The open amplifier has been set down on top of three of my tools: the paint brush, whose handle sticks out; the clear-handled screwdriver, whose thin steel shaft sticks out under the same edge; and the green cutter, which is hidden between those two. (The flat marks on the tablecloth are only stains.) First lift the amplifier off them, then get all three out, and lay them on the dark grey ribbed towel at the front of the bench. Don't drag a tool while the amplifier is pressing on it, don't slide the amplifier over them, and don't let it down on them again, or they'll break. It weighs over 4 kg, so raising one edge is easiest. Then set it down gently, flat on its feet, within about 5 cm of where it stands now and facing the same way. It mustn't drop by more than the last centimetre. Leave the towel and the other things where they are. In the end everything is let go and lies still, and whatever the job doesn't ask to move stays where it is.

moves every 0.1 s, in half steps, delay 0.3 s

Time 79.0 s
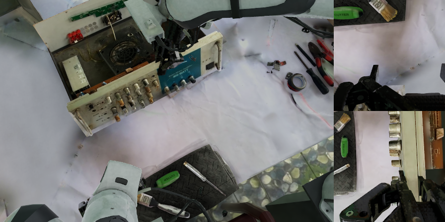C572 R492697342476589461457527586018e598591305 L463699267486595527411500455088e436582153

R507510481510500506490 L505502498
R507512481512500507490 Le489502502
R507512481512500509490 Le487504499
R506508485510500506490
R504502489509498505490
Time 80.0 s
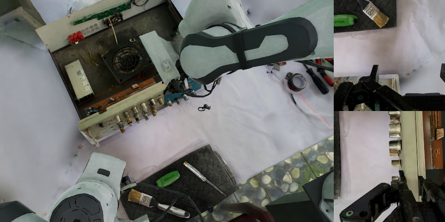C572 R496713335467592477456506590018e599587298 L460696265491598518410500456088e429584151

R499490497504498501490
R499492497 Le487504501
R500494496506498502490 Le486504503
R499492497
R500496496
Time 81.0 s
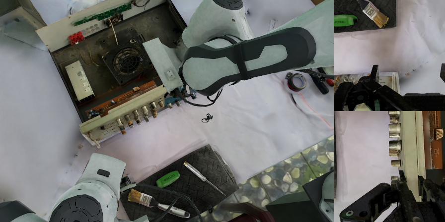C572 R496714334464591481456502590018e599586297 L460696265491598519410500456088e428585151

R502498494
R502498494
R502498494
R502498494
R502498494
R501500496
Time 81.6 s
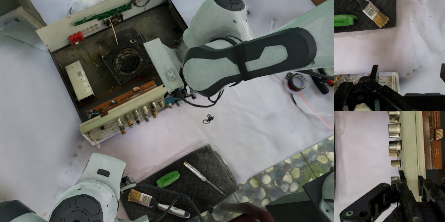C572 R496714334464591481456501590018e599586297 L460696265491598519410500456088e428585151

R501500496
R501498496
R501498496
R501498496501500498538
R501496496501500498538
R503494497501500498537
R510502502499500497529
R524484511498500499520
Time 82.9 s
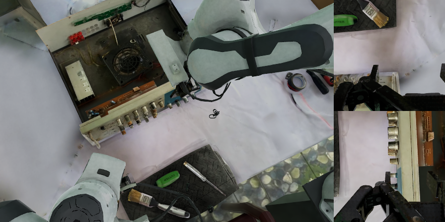C572 R499702335464592483456500590056e604582288 L460696265491598519410500456088e428585151

R528456515499500497517
R521468512499500497508
R515490510
R510506506
R505512504
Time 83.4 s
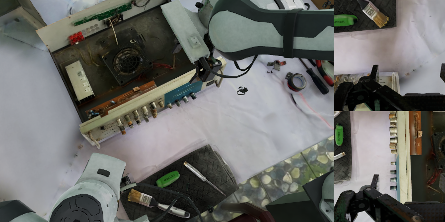C572 R507682338464591482455500589088e610577276 L460696265491598519410500456088e428585151

R505510504
R504510506
R504510506
R504510506
R504510506
R504510506
R504508506
R503504503
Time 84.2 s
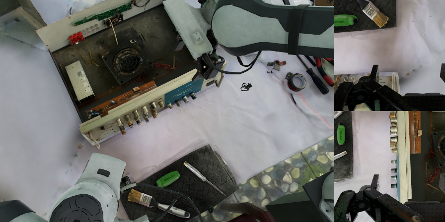C572 R508682339464592482455501589088e611577275 L460696265491598519410500456088e428585151

hold
hold
hold
hold
hold
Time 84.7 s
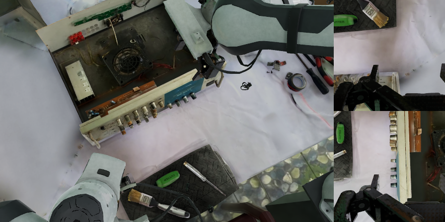C572 R508683339464592482455501589088e611577275 L460696265491598519410500456088e428585151

hold
hold
hold
hold
hold
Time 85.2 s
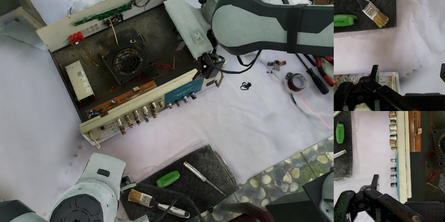C572 R508683339465592482455501590088e611577275 L460696265491598519410500456088e428585151

hold
hold
hold
hold
hold
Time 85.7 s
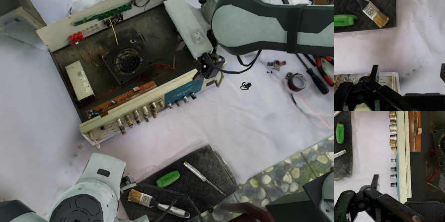C572 R508683339465592482455501590088e611577275 L460696265491598519410500456088e428585151

done
